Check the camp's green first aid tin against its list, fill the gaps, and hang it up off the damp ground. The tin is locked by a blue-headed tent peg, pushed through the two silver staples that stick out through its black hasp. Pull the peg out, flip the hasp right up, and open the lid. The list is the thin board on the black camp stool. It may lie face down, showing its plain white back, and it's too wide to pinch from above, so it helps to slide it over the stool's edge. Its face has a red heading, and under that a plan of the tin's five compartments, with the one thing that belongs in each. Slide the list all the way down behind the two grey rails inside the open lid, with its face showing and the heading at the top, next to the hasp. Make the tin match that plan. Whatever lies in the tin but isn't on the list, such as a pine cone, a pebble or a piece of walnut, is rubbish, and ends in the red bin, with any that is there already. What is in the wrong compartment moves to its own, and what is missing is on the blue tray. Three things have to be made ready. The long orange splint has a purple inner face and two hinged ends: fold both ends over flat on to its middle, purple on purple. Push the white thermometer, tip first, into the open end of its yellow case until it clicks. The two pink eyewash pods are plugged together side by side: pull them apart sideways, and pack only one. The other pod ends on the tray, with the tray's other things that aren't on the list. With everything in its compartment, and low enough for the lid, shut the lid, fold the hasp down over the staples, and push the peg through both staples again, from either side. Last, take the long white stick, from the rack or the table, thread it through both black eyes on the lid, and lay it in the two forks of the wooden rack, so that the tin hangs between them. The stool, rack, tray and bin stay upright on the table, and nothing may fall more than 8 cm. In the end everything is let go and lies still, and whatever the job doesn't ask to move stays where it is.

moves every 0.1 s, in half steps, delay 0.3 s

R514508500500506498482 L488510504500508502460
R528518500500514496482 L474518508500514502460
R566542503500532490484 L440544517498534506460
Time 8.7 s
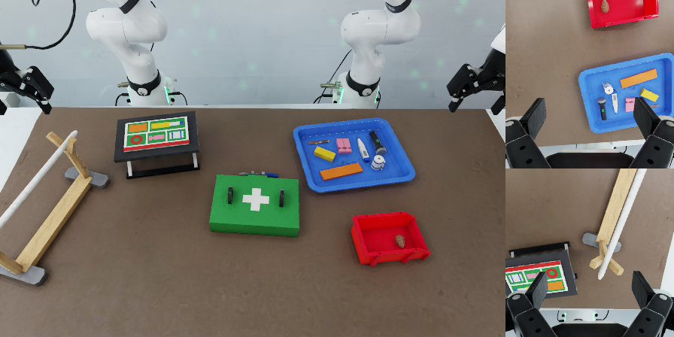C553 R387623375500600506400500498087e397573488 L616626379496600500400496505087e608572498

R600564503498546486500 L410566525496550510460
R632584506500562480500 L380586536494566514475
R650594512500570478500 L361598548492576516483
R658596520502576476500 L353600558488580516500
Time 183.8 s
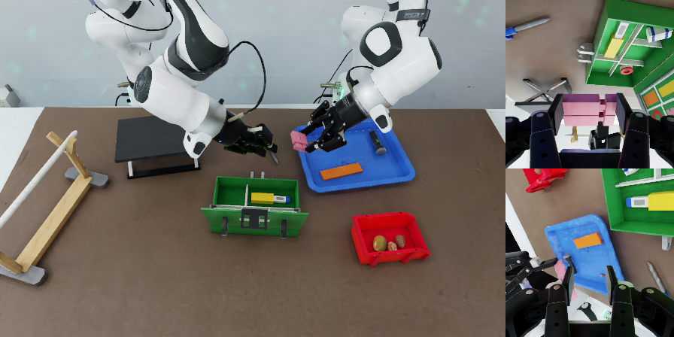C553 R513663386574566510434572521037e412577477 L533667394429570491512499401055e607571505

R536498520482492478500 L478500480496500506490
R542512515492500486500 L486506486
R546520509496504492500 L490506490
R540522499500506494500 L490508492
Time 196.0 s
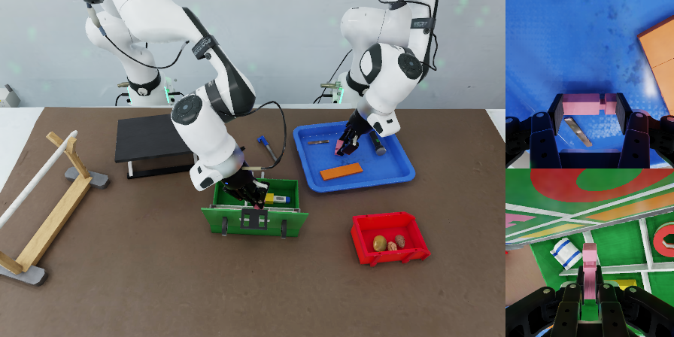C553 R506694363543590491416544532013e421589461 L572709426474596508471500404055e608571511

R498502504 L502504502
hold
hold
hold
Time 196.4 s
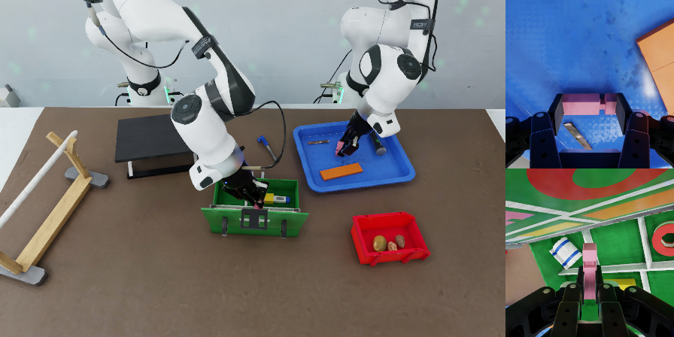C553 R506694364543590491416543532013e421588462 L573710426475596507470499404055e607571511

hold
hold
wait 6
R500512500 L498498500498500500514
R502524500 L498498500498500500511
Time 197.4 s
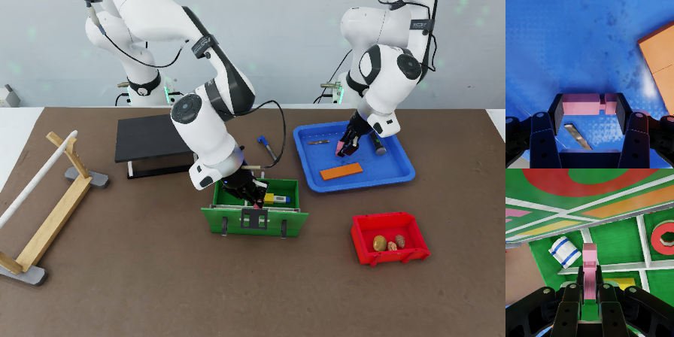C553 R506694364543590491416543532013e421588462 L573710426475596507471499404055e607571511

R502542498498500500490 L498480500500498500511
R504556494 L498462500500498498505
R506562488 L496438472502478490500
R508562482 L493416446504458480500
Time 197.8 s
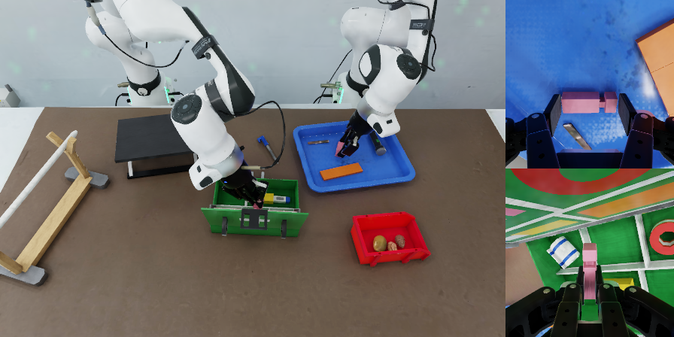C553 R506695365543590491416543533013e421588462 L573710425475596506471498404064e607571511

R510558482 L491408412504434466500
R510552482 L489412390505420458500
R512536484 L495440414504436466500
R512528484 L497460424504446472487
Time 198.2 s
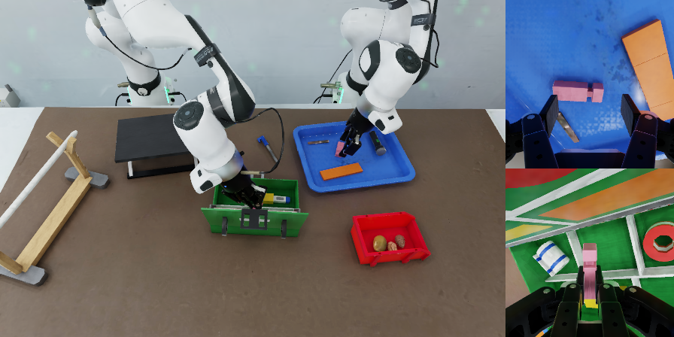C553 R505701365542590490416543534013e422590460 L572704421478598503482499402066e606571513

R514522484498496496490 L503478432506452476487
R512518484496496496490 L507492450506464482489
R514516486498496496490 L506496466506478488500
R512516488498494496490 L508502480506488492500
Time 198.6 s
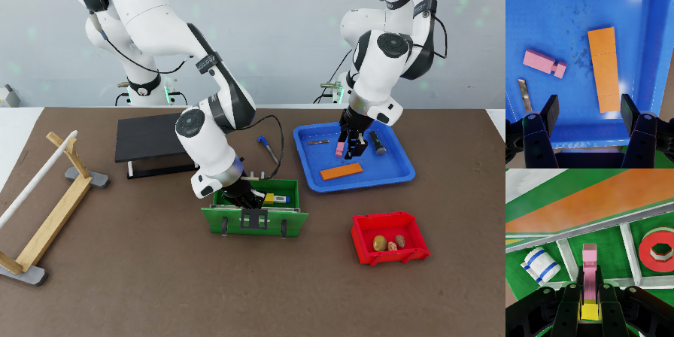C553 R505706365541591490416542535013e422592458 L569693409493600498514499401059e602571512

R512516488498494496490 L512502490504492492500
R512514488498494496490 L512500492504494492500
R512514488498496496490 L512498494504496492500
R512514490 L508498494504496492500
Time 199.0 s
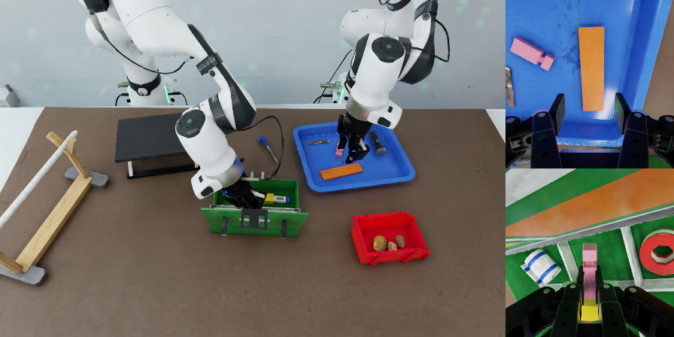C553 R505706364541590489416542534013e423592458 L569692404496600498524499403054e601572507

R512508490 L504500494
R512502492 L502502494
R510502496
R508502500
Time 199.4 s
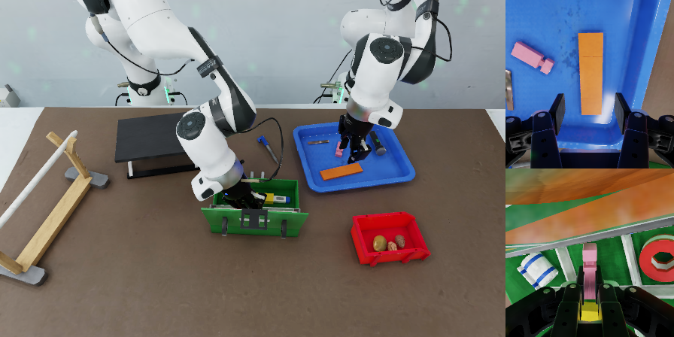C553 R505708363541590489416543532013e423593457 L570692404499600499526500403054e601572507

R506502502
R504502502
R500502502 L500496502
R500502504 L500496502
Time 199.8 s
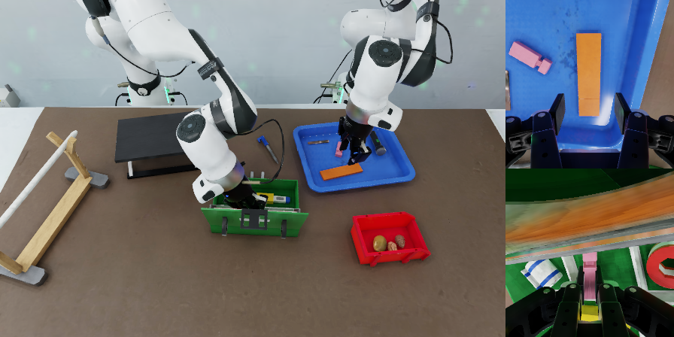C553 R506708362543590488416544532013e423594456 L570692403500600500526500403054e601572505

R498502504 L500496502
R498502502 L500496502
L500498504
L500498504
L500498504
L502498504
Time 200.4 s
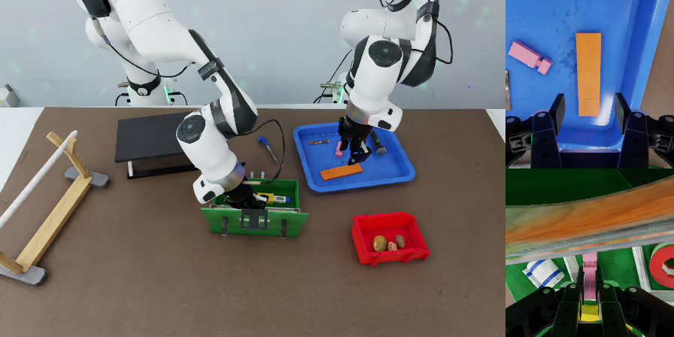C553 R506708362543589489417544532013e423594456 L570692403500600500526500403054e601572505

L502498504
L502498504
L502498502
L502498502
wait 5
R498500502502498502514 L502512502
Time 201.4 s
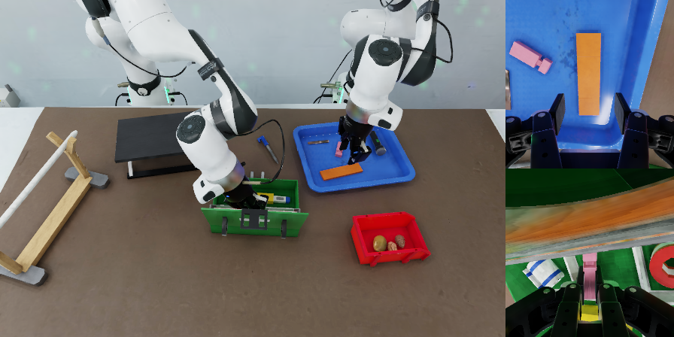C553 R506708362543589489417545532013e423594456 L570692403500600500526500403054e601572505

R498500502502498502511 L502520502
R494494504502498502511 L500540502
R492482500 L500556496
R484456498 L498570492
R476436502 L494580488
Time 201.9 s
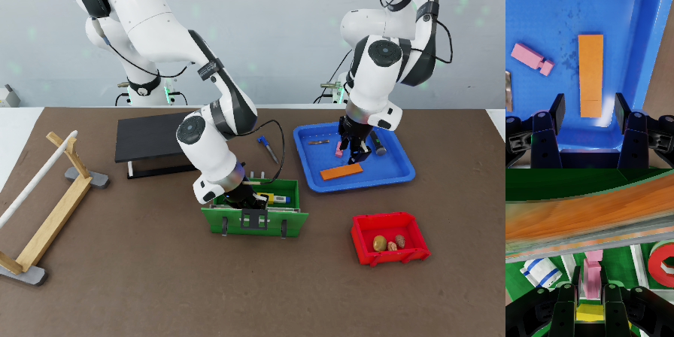C553 R506709363543590490416544533023e423594456 L571693404500600501526501403054e601572505

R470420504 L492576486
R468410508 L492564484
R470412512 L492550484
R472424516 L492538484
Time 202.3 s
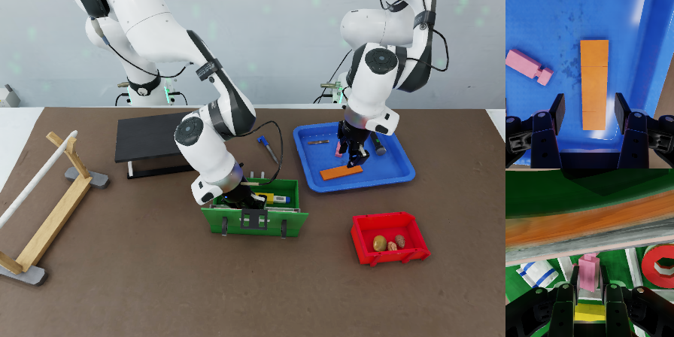C553 R505708363543590491416543533024e422593456 L572700406501600500526500403054e601572503

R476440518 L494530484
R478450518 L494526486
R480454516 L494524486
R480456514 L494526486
